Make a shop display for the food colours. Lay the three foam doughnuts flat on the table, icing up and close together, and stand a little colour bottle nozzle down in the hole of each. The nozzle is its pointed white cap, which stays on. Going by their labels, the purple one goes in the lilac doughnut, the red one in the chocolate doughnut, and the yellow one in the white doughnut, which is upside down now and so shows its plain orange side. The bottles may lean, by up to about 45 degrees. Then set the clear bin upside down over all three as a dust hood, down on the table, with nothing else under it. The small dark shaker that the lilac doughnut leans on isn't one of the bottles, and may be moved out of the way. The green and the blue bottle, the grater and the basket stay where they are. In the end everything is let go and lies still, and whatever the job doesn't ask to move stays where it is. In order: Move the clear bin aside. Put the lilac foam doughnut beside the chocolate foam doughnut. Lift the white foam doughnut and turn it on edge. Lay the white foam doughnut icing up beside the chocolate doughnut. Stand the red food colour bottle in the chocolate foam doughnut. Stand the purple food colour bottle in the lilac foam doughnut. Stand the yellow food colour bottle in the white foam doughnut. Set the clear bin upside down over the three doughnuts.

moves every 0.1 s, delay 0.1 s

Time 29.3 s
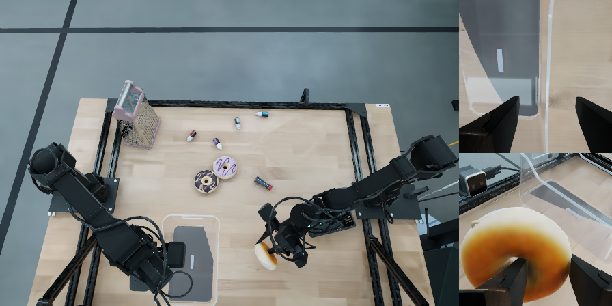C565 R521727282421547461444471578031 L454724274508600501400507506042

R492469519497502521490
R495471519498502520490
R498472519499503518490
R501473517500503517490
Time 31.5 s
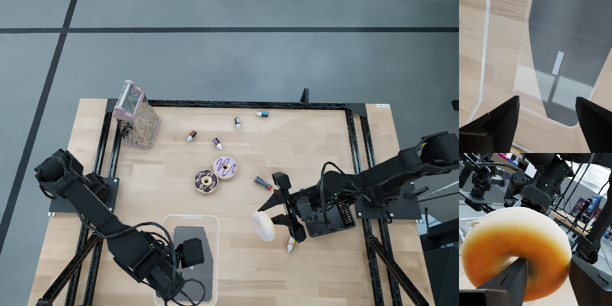C565 R521703297406499467472449581031 L477723273539592510412540474042

L568482505493466466500
L564478508491465465500
L557475511488465464500
L549474513487467465500
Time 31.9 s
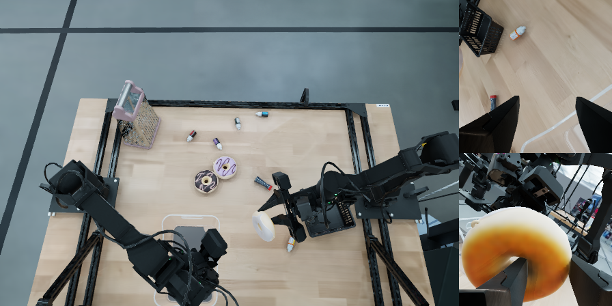C565 R521703297406499466471449581031 L503715275570567527461566436042

L540476514487470467500
L530479514488474470500
L521483512489479474500
L514487510491485480500
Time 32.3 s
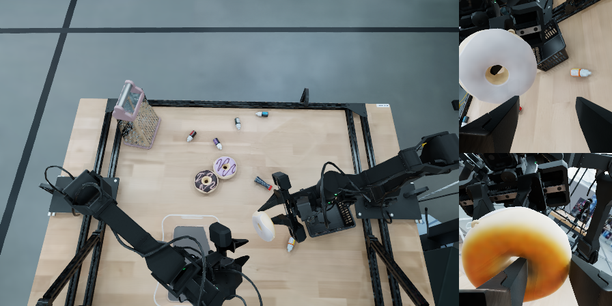C565 R521703297406499466471449581031 L516707280579540546516559421042

L508492506495491488500
L503497502498496496500
hold
hold
